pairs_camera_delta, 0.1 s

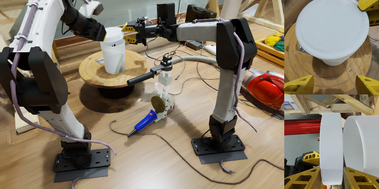R -72 -256 728, -100 7 6, 10 76 65, 24. L -172 -221 655, 33 12 93, 88 31 -35, 46. Camera 615, 0 -74 -67

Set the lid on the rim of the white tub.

R: position x=+0 y=+2 z=+2 rotation rx=+0.3 ry=+0.0 rz=+0.1 grip=-5 | L: position x=+0 y=+0 z=+0 rotation rx=-0.1 ry=-0.1 rz=+0.0 grip=+1
